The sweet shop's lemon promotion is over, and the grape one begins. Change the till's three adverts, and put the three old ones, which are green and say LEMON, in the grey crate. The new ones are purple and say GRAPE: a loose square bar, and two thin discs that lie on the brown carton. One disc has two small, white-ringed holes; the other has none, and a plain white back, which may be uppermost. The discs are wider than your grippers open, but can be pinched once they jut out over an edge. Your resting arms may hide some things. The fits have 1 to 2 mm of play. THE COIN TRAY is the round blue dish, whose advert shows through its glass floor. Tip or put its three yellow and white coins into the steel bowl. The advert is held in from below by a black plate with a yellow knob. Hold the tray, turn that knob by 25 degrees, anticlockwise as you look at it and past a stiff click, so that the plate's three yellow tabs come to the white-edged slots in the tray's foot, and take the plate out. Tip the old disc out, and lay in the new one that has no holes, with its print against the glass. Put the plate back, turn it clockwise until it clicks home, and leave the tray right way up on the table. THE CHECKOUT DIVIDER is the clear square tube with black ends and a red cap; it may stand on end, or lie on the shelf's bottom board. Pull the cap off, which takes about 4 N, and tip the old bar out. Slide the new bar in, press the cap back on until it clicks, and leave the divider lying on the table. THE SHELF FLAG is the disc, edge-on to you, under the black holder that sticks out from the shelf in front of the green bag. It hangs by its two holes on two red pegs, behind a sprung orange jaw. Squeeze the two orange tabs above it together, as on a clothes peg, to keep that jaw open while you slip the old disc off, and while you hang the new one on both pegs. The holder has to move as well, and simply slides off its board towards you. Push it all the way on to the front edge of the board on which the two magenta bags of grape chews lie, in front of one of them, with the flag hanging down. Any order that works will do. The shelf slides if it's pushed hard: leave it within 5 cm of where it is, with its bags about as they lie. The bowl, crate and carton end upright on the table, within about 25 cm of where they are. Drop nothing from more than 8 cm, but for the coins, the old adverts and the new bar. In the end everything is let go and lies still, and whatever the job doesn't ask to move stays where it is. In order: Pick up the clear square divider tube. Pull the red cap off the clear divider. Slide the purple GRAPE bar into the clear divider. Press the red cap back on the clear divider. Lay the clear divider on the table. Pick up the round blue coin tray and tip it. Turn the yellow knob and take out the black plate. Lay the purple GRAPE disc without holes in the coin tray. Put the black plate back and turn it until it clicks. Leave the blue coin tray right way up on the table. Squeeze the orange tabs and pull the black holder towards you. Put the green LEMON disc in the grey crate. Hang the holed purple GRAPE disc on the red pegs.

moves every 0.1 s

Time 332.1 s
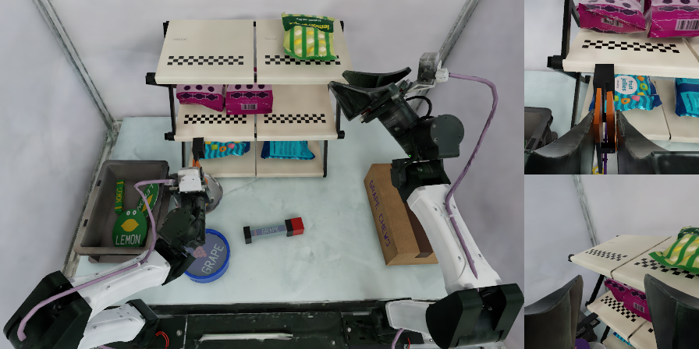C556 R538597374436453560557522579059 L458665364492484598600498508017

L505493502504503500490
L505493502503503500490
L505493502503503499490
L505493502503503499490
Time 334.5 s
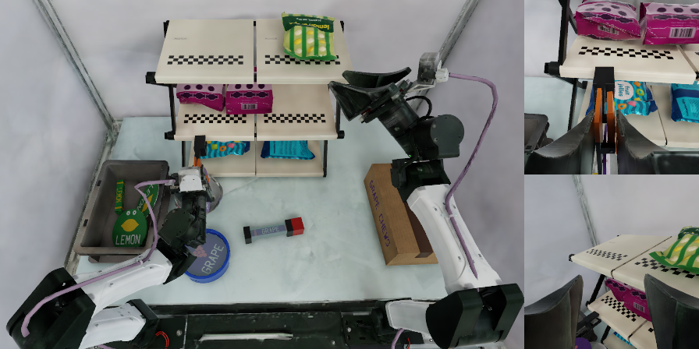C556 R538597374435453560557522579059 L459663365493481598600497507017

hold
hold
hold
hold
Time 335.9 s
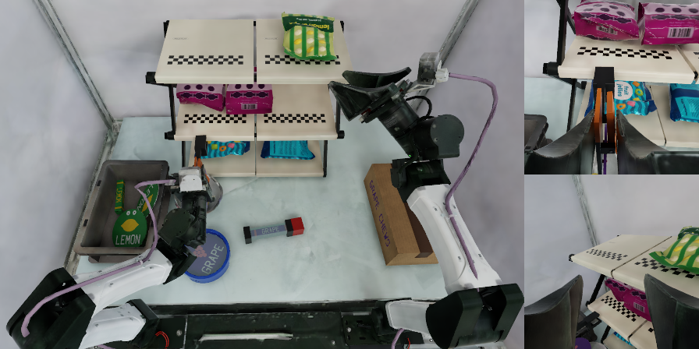C556 R538597374435453560557522579059 L460663365494480598600497506017

hold
hold
hold
hold
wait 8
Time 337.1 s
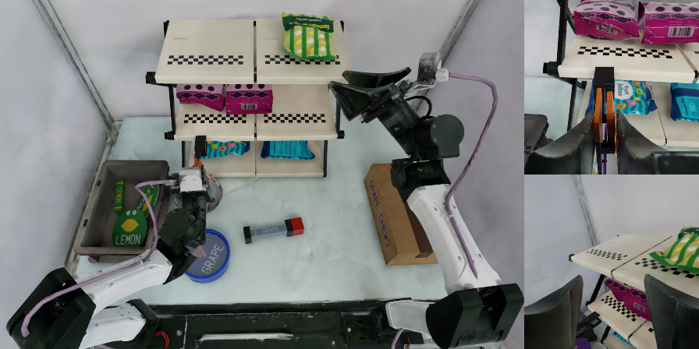C556 R538597374435453560557522579059 L460663365494481598600498506017

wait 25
L499498499500500501490
L499496498499501503490
L499494498498501502490
L499492499497501502490
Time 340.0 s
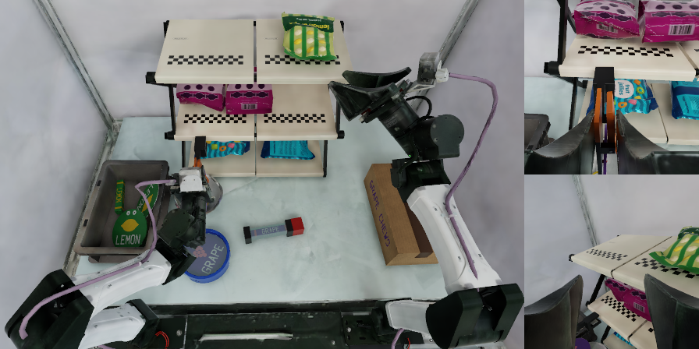C556 R538597374435453560557522579059 L459663364494482598600499506017

L499490500497501501490
L501488502497501501490
L501486503
L501484503
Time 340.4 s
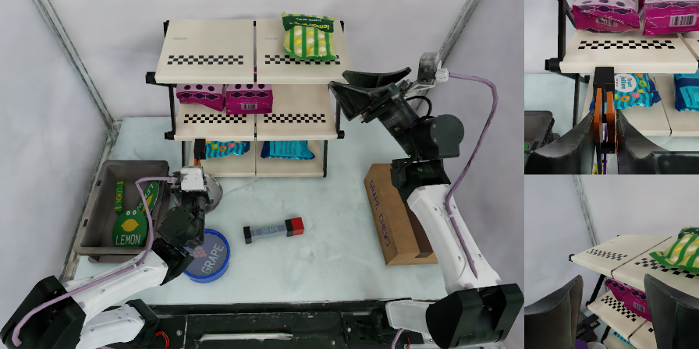C556 R538597374435453560557522579059 L459663364495485599600503505017

L500485503
L500486503501500497490
L500485503501500496490
L499485502502500496490
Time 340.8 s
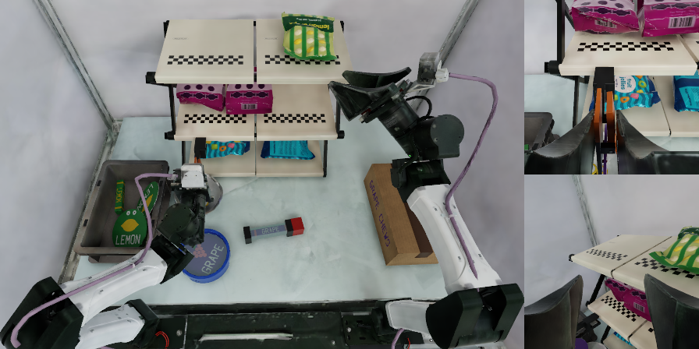C556 R538597374435453560557522579059 L459662364496486599600503505017

L499490501502500497490
L499497500
hold
hold
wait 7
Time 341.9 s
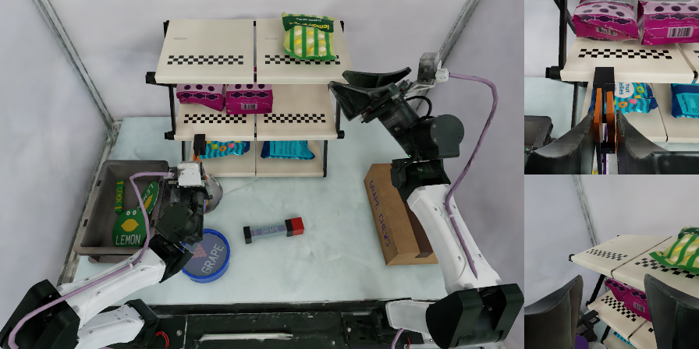C556 R538597374435453560557522579059 L459660365495485599600500505017

hold
hold
hold
hold
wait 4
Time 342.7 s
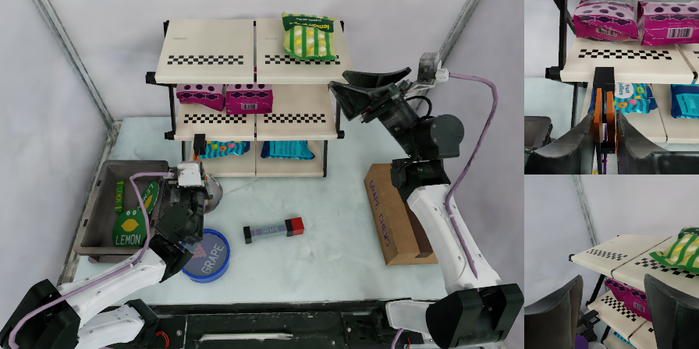C556 R538597374435453560557522579059 L459659365495484599600500505017

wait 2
L499502500
L499503500499501500490
L498504500
L498505500500502500490
L498506499
L499506498
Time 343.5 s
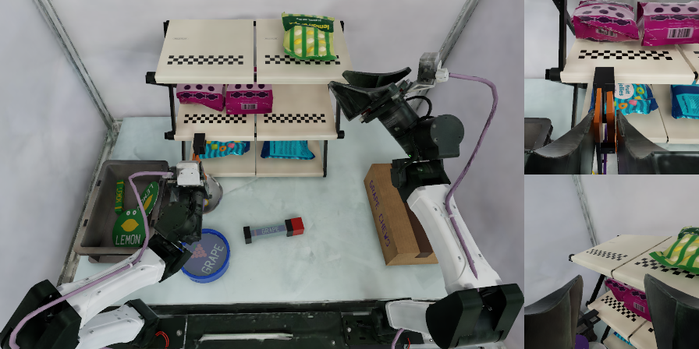C556 R538597374435453560557522579059 L459660365496484599600501504017

L499505498
L499503498
L499503498
L499503498
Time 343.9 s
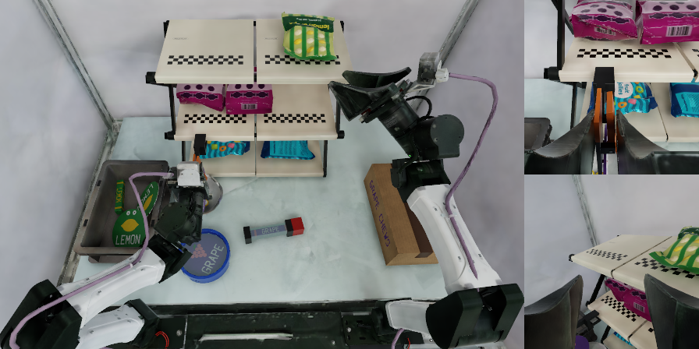C556 R538597374435453560557522579059 L459661365497484599600501503017

L498502498
hold
L499499499
hold
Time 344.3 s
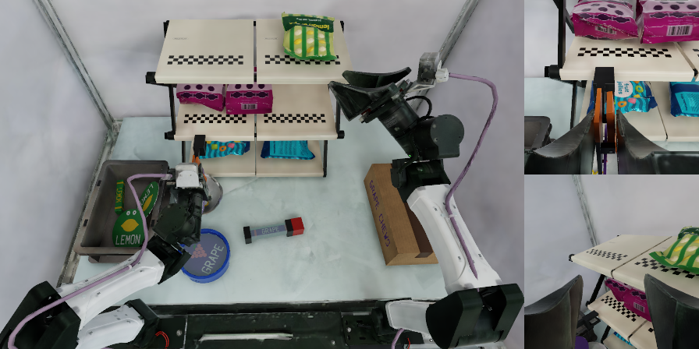C556 R538597374435453560557522579059 L459661365497484599600500503017

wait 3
L500501502
L500501504
L500501506
L501501507
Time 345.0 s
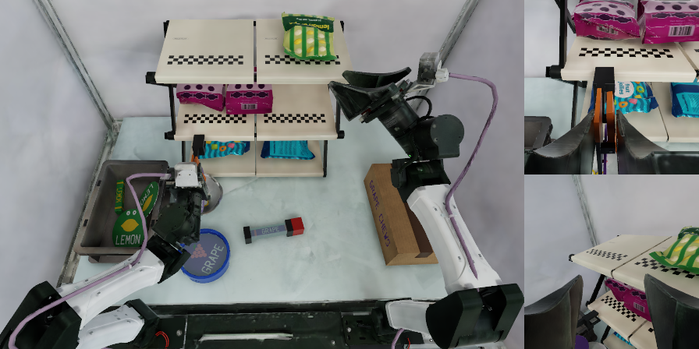C556 R538597374435453560557522579059 L458661365497484599600500503017

L502501507
L503499507
L503497506
L503497505
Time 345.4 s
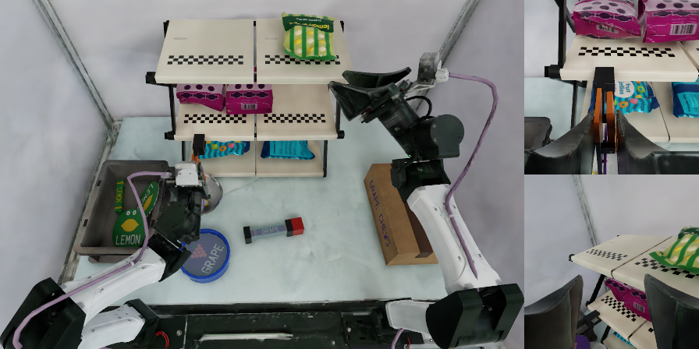C556 R538597374435453560557522579059 L458662366497484599600500503017

L503497504
L503497503
L503497503
L503497503
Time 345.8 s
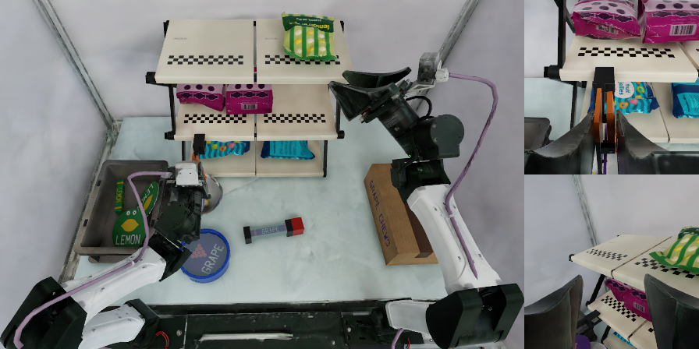C556 R538597374435453560557522579059 L458662367497484599600500503017

L502497503
L501497502
L500498501
L500498500
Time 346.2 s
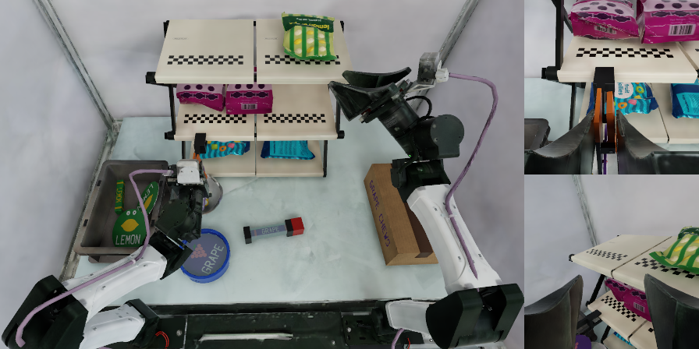C556 R538597374435453560557522579059 L459662367497484599600500503017

L500498500
hold
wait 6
L500502499503500500490
L499505499506500499490
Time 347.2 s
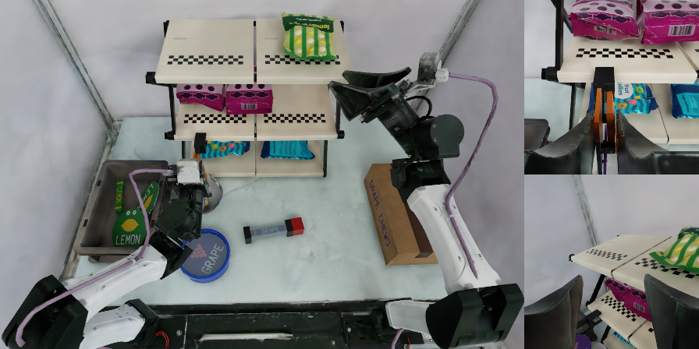C556 R538597374435453560557522579059 L459661367497484599600500503017

L499508499508500499490
L498511497510500499490
L497510497511500500490
L497510499511500501490
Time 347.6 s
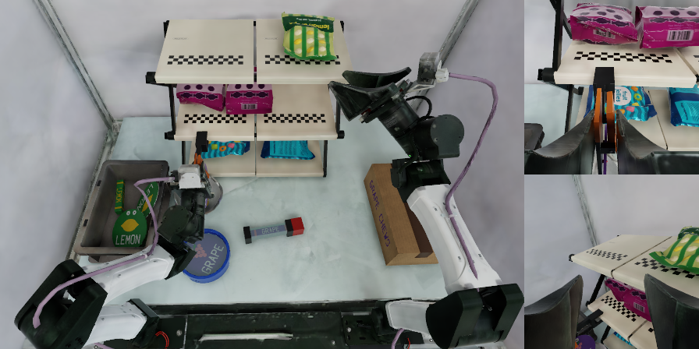C556 R538597374435453560557522579059 L459664368496476597600498503017

L497507502508500501490
L497505505505500502490
L497503506503500502490
L497502508
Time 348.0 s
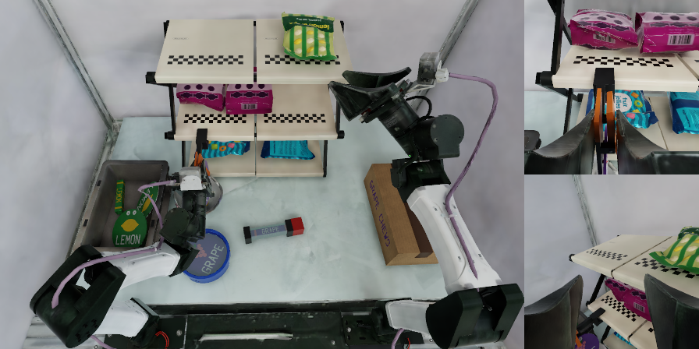C556 R538597374435453560557522579059 L459665371497472596600498503017

L498502509
L498502510
L499502509
L499502509
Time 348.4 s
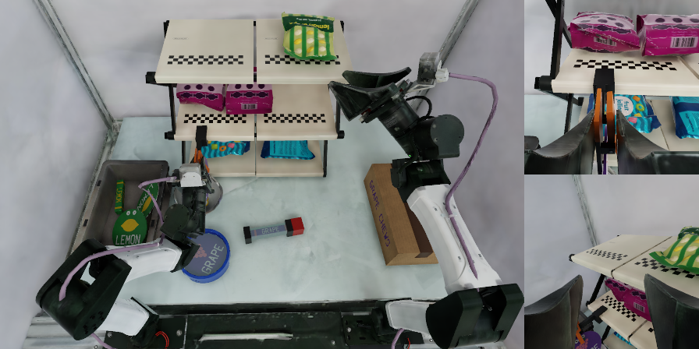C556 R538597374435453560557522579059 L459665373496471596600498503017

L499502509
L500502509
L500503507
L500503506
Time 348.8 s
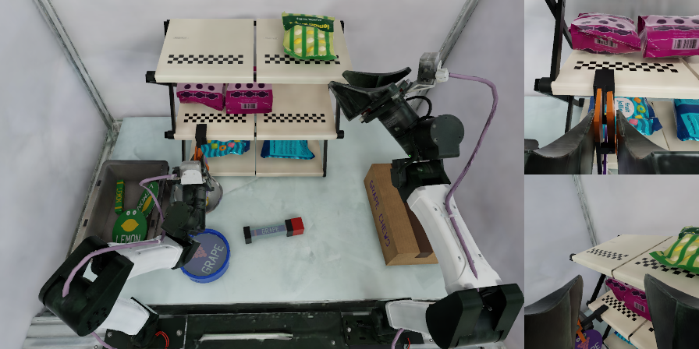C556 R538597374435453560557522579059 L458664375496470595600498504017

L500503504
L500503503
L500503504
L500503503
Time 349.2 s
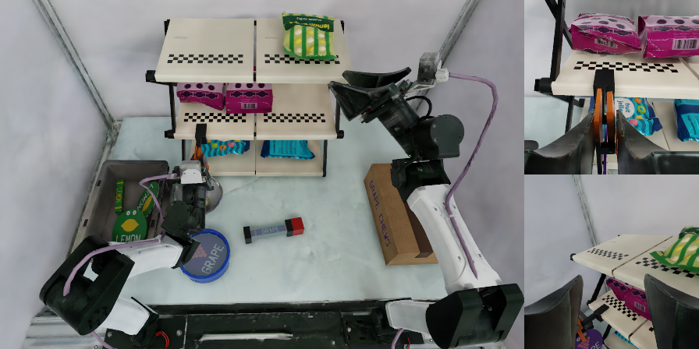C556 R538597374435453560557522579059 L458664375496470595600499503017

L501503503
L501503501
L501503501
L501503501
L501503501
L501503501
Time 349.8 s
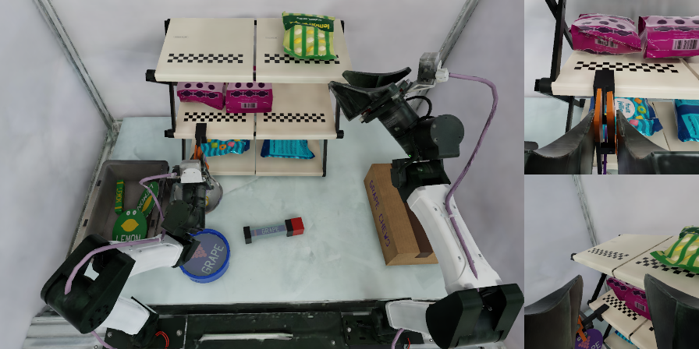C556 R538597374435453560557522579059 L458664376496470595600499503017

L501503500
L501503500
L501503500
L501503500
L501503500
L503503500499500500514
L505503500500500500514
L504503500500500500540
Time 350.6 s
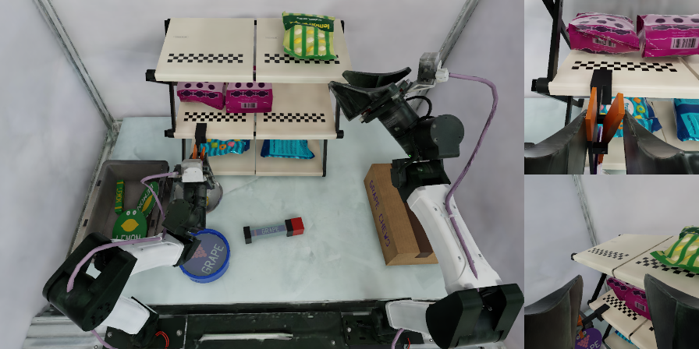C556 R538597374435453560557522579059 L459666377497471596600500503033

L502501498500499500529
L500496495501499499521
L499494495
L499494495
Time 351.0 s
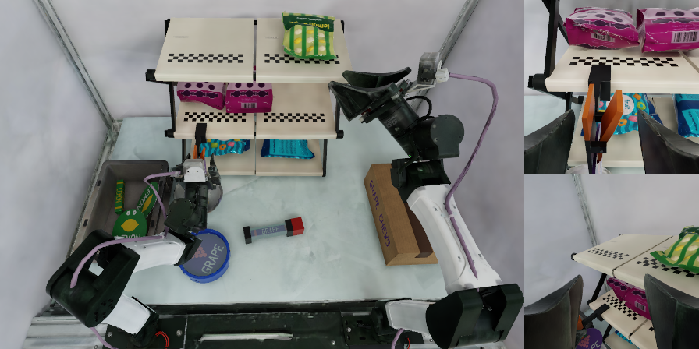C556 R538597374435453560557522579059 L459667377497472596600500503058

L499494495
L499494495
L497494496
L497495496
L496499486
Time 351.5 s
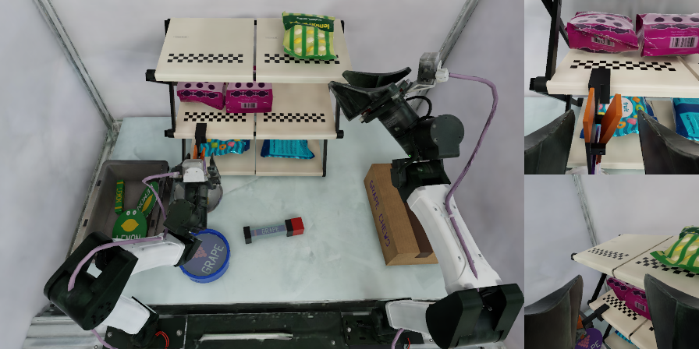C556 R538597374435453560557522579059 L459665376497470595600499503058

L498503478
L498506472
L496509479
L494510483
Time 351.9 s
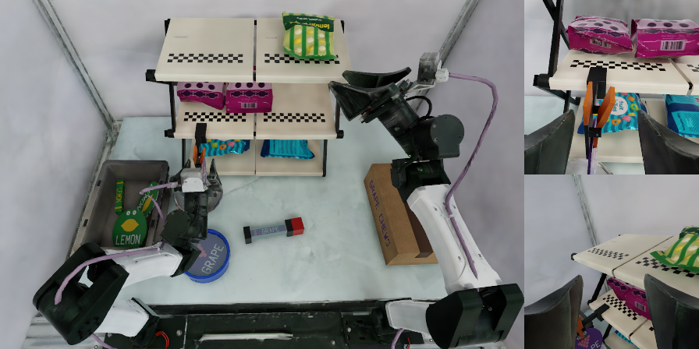C556 R538597374435453560557522579059 L461663369497469595600497502058

L494511485498498502500
L495513484498499503500
L496511485
L497511488
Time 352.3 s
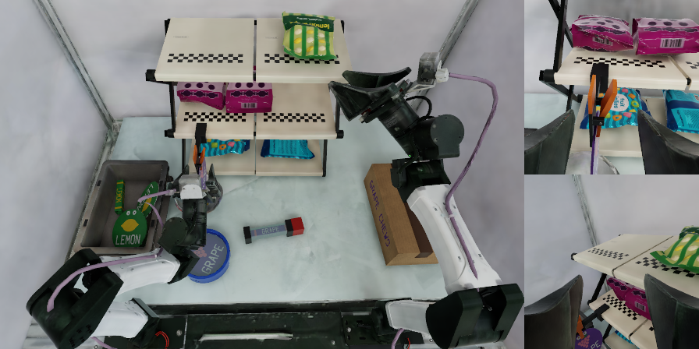C556 R538597374435453560557522579059 L460663365496469595600497503058

L497511489498499502500
L497511489498499502500
L496511488498499503500
L496511491498499503500
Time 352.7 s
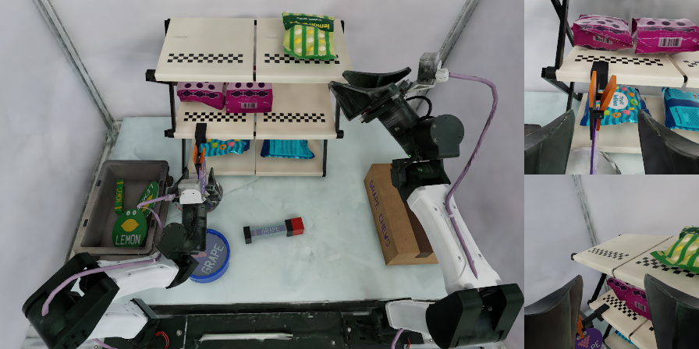C556 R538597374435453560557522579059 L460663362496469595600496503058

L496512495498499503500
L497512498498499503500
L497512498498499503500
L498513498498499503500
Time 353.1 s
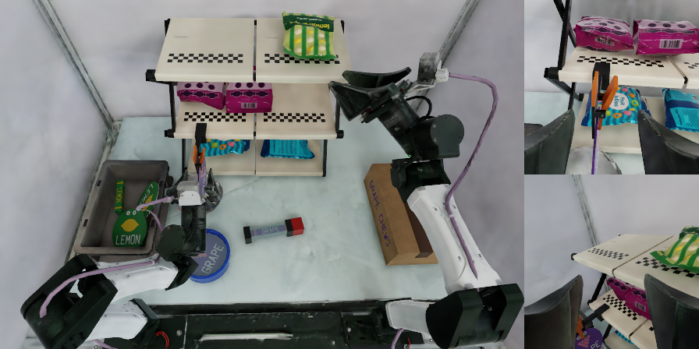C556 R538597374435453560557522579059 L460663362495468595600496504058

L498513499498500504500
L499512499498500504500
L500508500498500503500
L502504500
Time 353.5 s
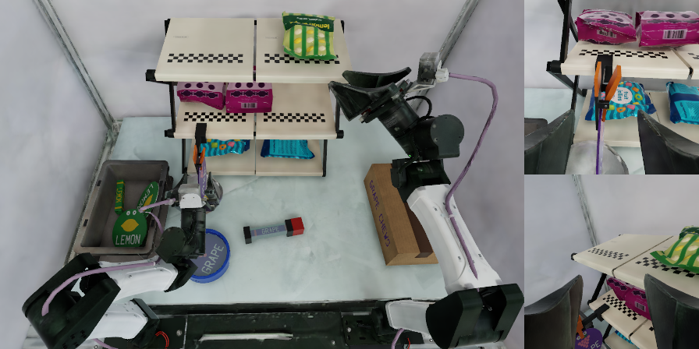C556 R538597374435453560557522579059 L459666361495470595600498504058

L502501501
L501501501
hold
hold
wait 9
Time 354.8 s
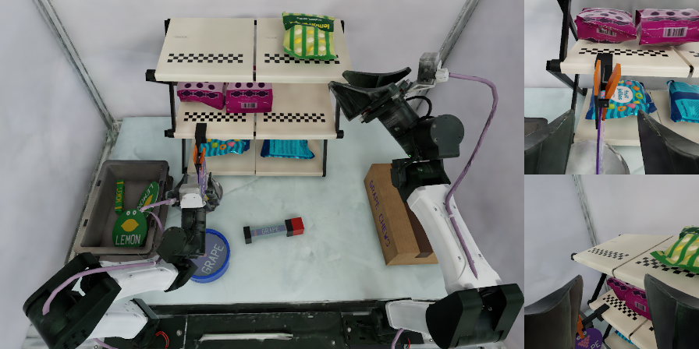C556 R538597374435453560557522579059 L459666361496470595600499504058

hold
hold
hold
hold
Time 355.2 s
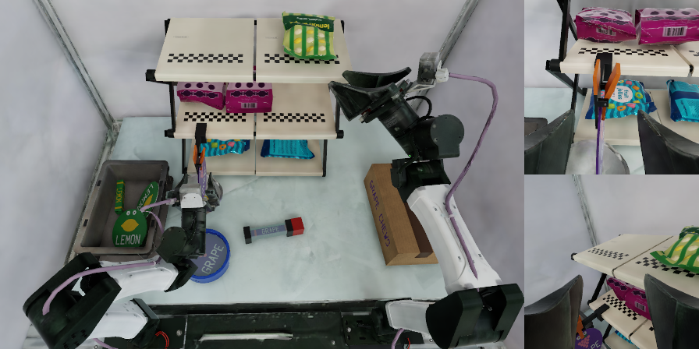C556 R538597374435453560557522579059 L459667361496470595600499504058

done
